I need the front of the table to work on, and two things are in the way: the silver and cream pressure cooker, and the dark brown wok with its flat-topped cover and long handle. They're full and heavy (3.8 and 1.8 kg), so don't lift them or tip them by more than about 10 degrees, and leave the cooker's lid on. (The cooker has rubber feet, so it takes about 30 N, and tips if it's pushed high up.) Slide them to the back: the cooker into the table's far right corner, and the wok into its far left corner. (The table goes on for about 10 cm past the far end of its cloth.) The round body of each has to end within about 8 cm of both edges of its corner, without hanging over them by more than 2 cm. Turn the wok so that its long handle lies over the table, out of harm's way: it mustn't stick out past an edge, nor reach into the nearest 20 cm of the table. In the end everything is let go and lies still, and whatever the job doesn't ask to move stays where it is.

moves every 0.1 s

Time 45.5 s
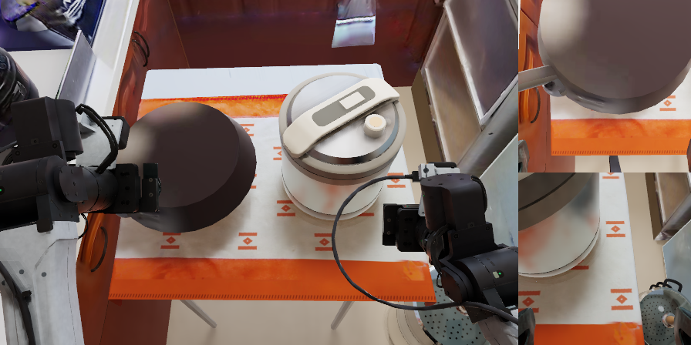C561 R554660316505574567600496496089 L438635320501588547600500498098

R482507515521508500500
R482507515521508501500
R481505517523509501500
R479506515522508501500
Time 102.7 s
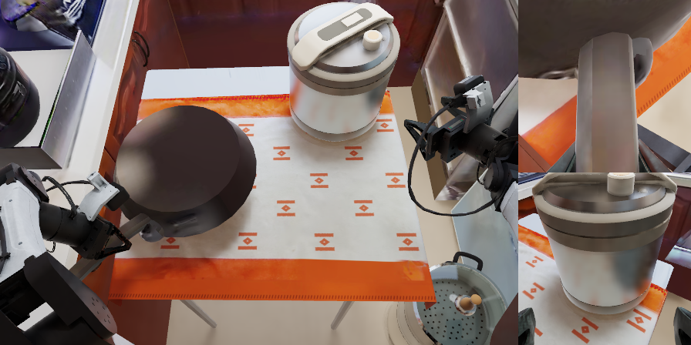C561 R566652363447529580584501555089 L421679312545589508577466446031

L511494499499498494469
L511494499499498494469
L511494499500498494490
L510495499500498495490
L510495499499498495490
L510495499500498495490
L509495499500498495490
L508495499500499495490
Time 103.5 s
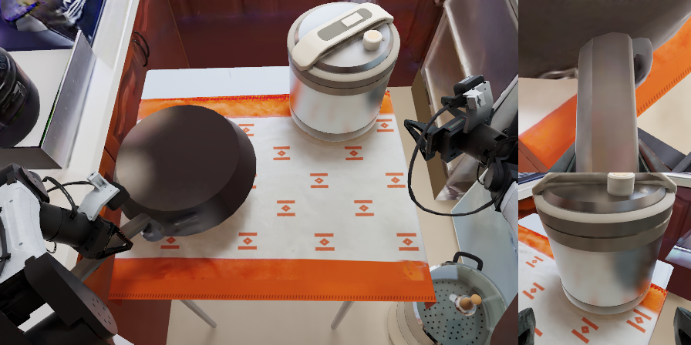C561 R566652363447529580584501555089 L422679312546589508578465448031

L507496499500500496490
L506496499500500497490
L505497499
L504497499
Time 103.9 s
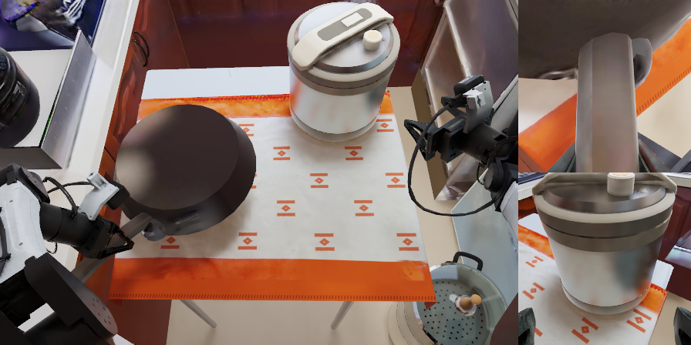C561 R566652363447529580584501555089 L423678312547588509578463450031

L504498499
L503498499
L503498499
L503498499
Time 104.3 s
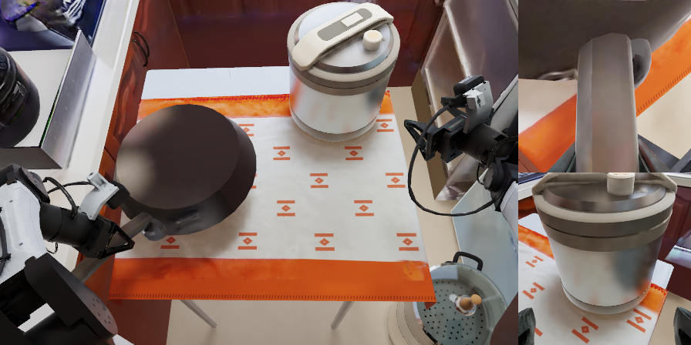C561 R566652363447529580584501555089 L423678312548587509578463450031

L502499499
L502499499
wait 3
L503497506504501498490
L505495513507499497490
L510492520511498495490
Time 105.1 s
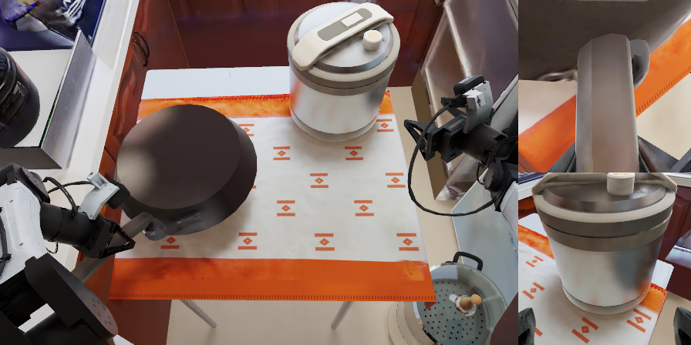C561 R566652363447529580584501555089 L424678312548587509578462450031

L516488527514497494490
L521489529515494494490
L523489531515493494490
L525490534516490496490
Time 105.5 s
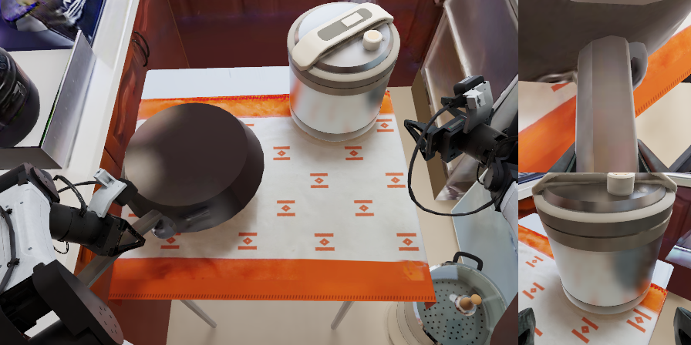C561 R566652363447529580584501555089 L430676313551585511579459454031

L524491538517488498490
L523491542518486499490
L521490547518484500490
L519490552519483501490
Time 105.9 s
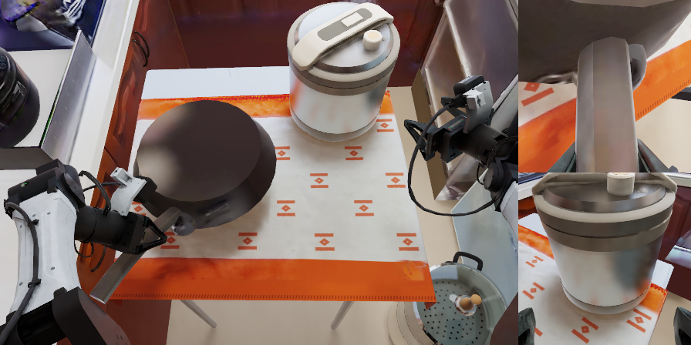C561 R566652363447529580584501555089 L441675313550585515583458463031

L518490556520482501490
L516490561521482502490
L515489564521481502490
L514488569522480502490
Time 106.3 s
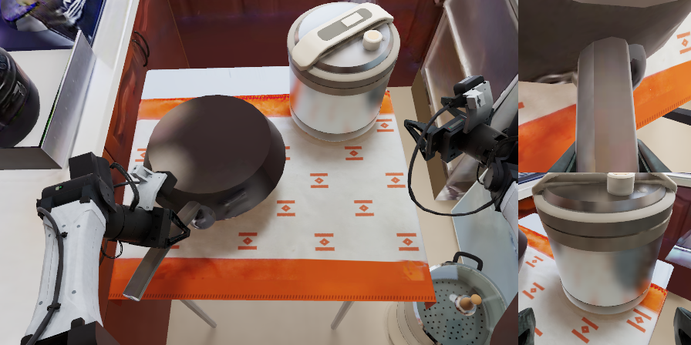C561 R566652363447529580584501555089 L452675316549585519586456474031

L513486572523478503490
L512485576524476504490
L501485572524480505490
L499484575525479506490
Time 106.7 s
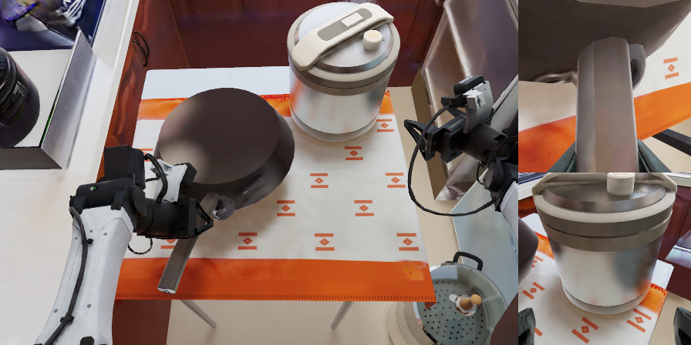C561 R566652363447529580584501555089 L461674319548584523587454484031

L490484571525482506490
L493483575526479507490
L488484572526481508490
L484484570527483508490
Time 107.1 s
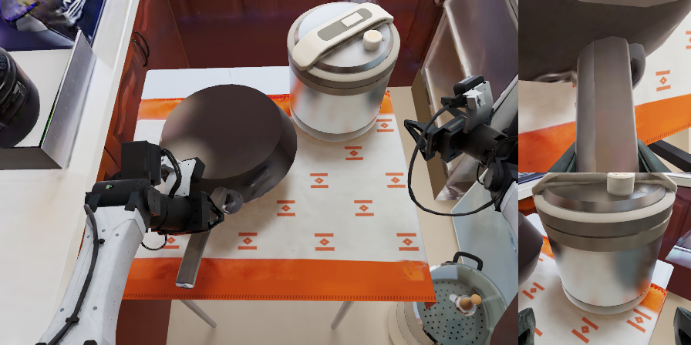C561 R566652363447529580584501555089 L467674322548584525588453491031

L478485568527485508490
L484483573527481508490
L484483573527482509490
L483483572527482509490
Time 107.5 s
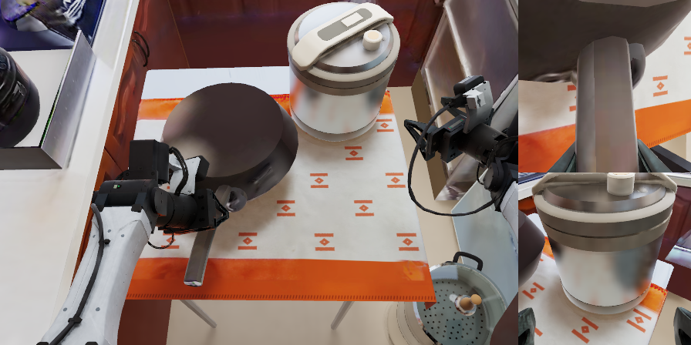C561 R566652363447529580584501555089 L469674323547584526588453494031

L478483570527484509490
L476483570527485509490
L475483569528485509490
L475483569528485509490
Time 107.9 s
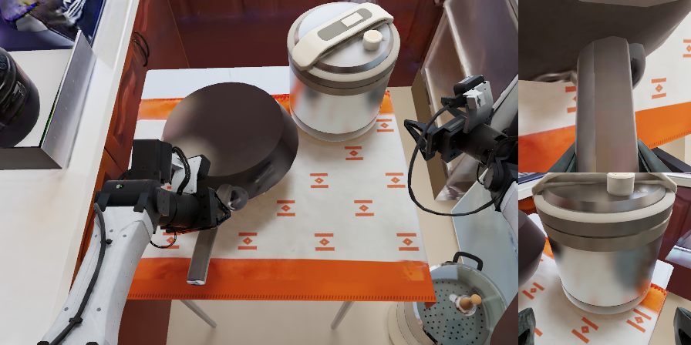C561 R566652363447529580584501555089 L469674323547584527588453495031

L476483568527486509490
L483482572527483509490
L483482569527484509490
L490480572526481509490
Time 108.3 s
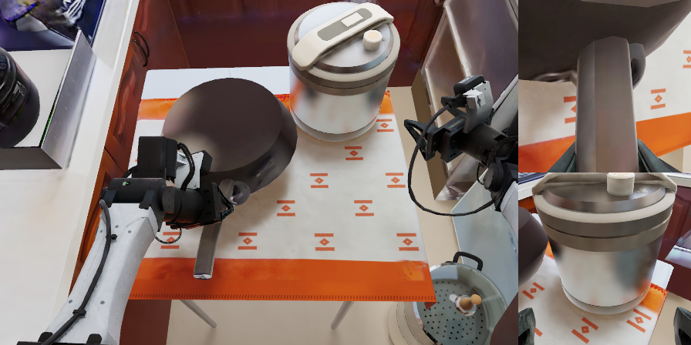C561 R566652363447529580584501555089 L471675327546584529588453498031

L493477572526479508490
L490476569526481508490
L491475570526479507490
L486474567526481507490
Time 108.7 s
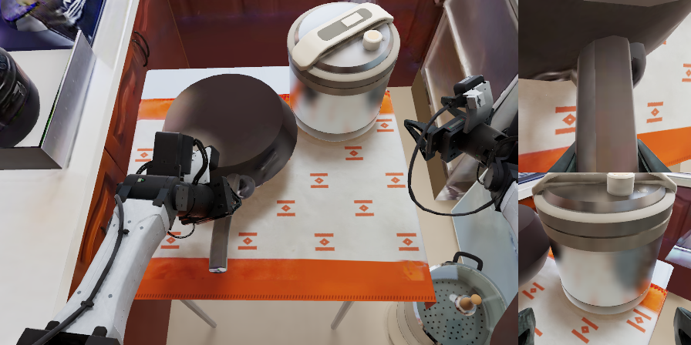C561 R566652363447529580584501555089 L474676330543585531589454503031

L489473569526480507490
L486473566526482507490
L488472569526479507490
L486472567526481507490
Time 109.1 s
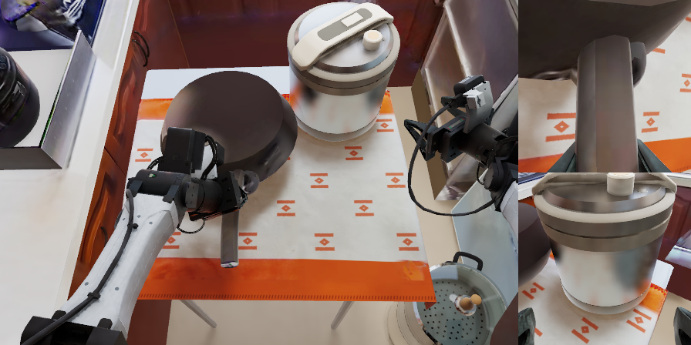C561 R566652363447529580584501555089 L477676333540585533589455509031

L488471569526479506490
L485471567526481506490
L487471569526479506490
L485471566527480507490
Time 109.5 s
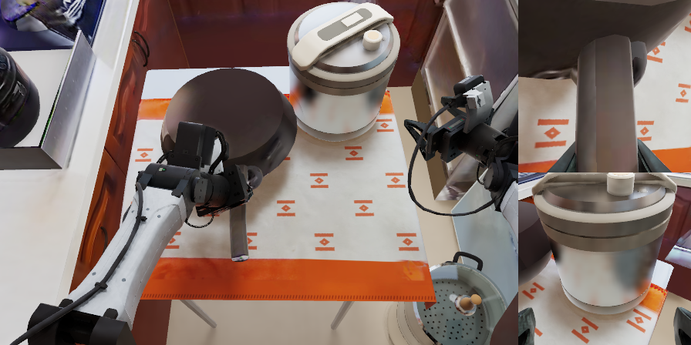C561 R566652363447529580584501555089 L480676335539586534588455514031

L487471569527479507490
L484471566527480507490
L482470565527482507490
L484470567527480507490
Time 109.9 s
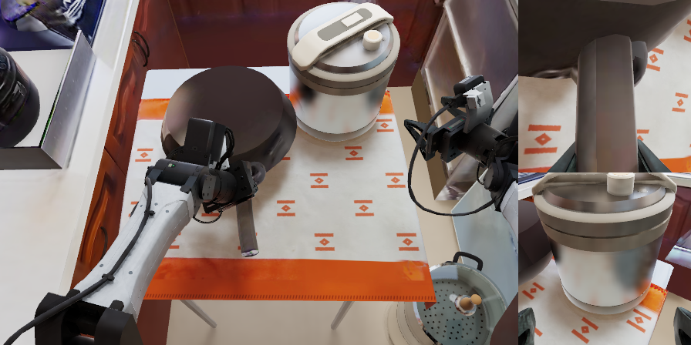C561 R566652363447529580584501555089 L482676337537586535588455518031

L483470565527481507490
L486470569527478507490
L483470566527480507490
L481470564527481507490
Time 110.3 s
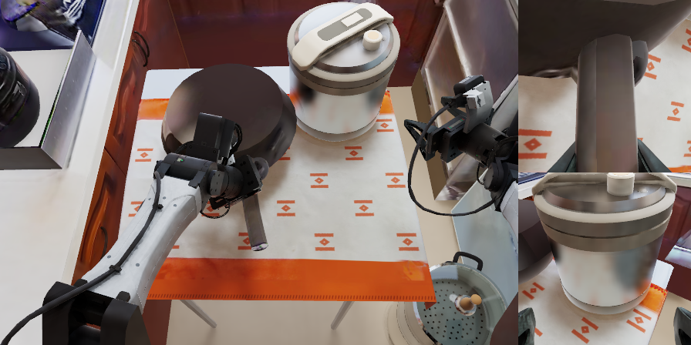C561 R566652363447529580584501555089 L484677340535587536587455523031

L482470567527480507490
L481470565527481507490
L480470564527481508490
L482470566527480508490
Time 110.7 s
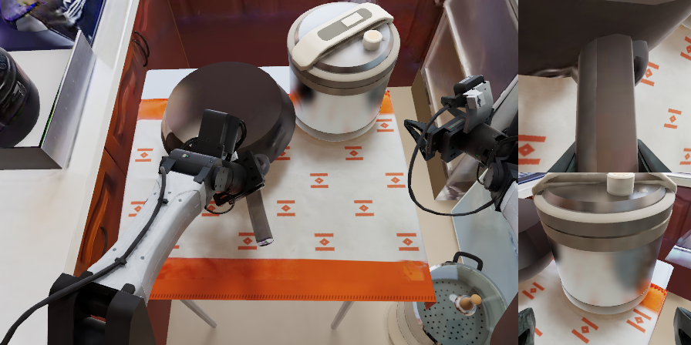C561 R566652363447529580584501555089 L486677342534587536586456526031

L482469564527480508490
L484469569526478507490
L481469565527479508490
L483470569526477508490
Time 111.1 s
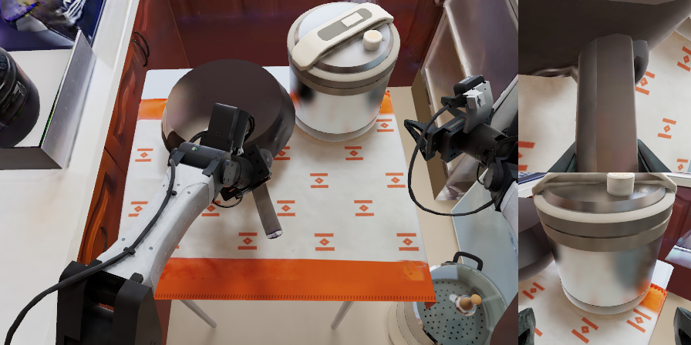C561 R566652363447529580584501555089 L488677345532587537584456531031

L481470565527479508490
L483470569526477508490
L479471564527479508490
L481471569526477508490
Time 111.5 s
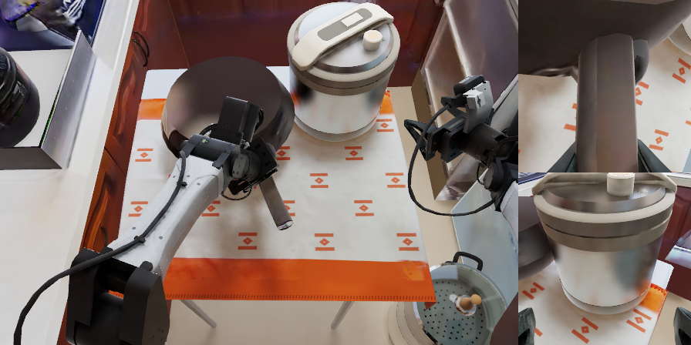C561 R566652363447529580584501555089 L490677348530587538583456536031

L478471564526479509490
L481471569526476509490
L478471564526479509490
L480471568525476509490
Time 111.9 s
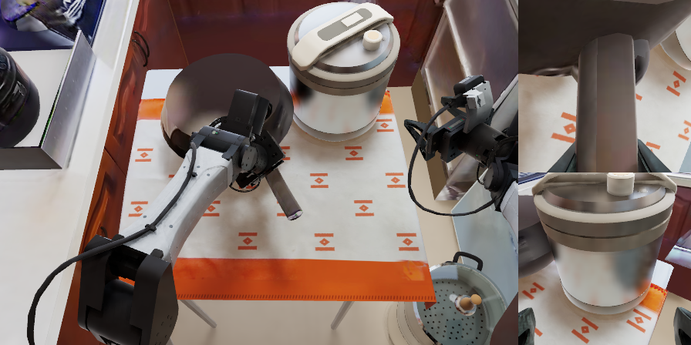C561 R566652363447529580584501555089 L493677353527588540580457542031

L477471563525479510490
L479472567525476510490
L479473571525474510490
L477473567525476510490
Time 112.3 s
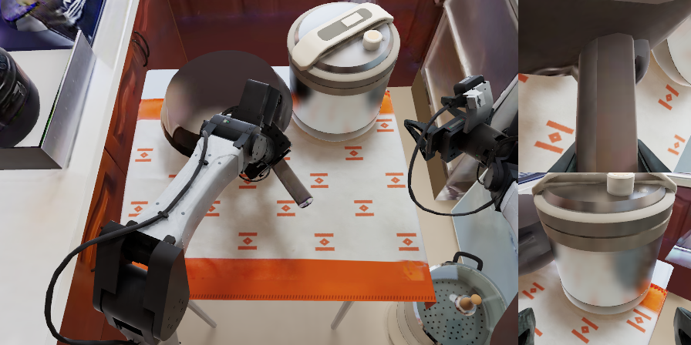C561 R566652363447529580584501555089 L496677358523588541576457549031

L476474569525475511490
L476475571524474511490
L475474566524476511490
L474476569523474512490
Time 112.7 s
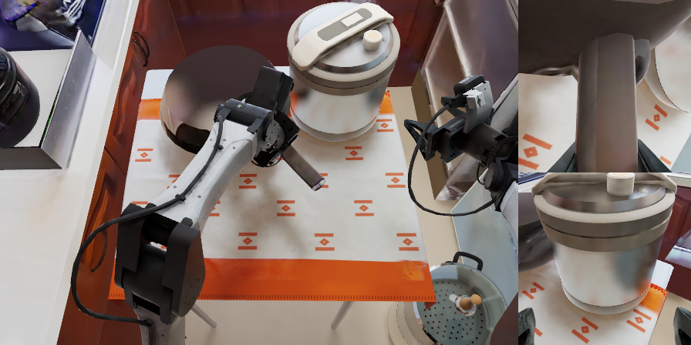C561 R566652363447529580584501555089 L499677365519588543571458556031

L472476569523474512490
L471476564523476512490
L469478565523475512490
L468478563522476513490
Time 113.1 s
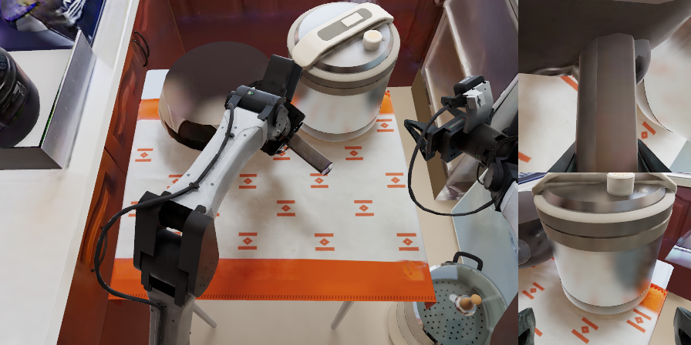C561 R566652363447529580584501555089 L501676372515589544566458563031

L469478565521475513490
L467480561521476513490
L465480556521478513490
L465486542517482514490
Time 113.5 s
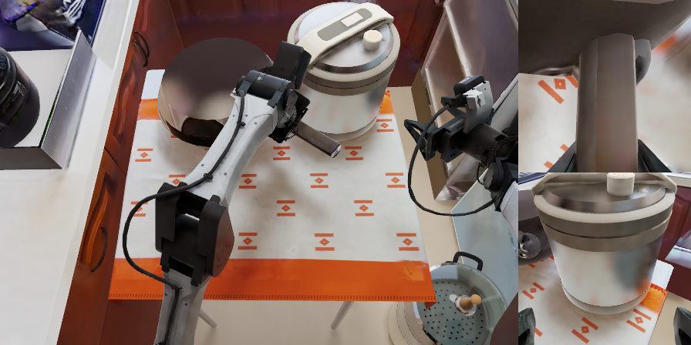C561 R566652363447529580584501555089 L503676379510589544560459569031

L466491533515484514490
L465493529514485514490
L466496526512486514490
L466499523511486514490
L468500521510486514490
L468502520509486514490
L468504518508486514490
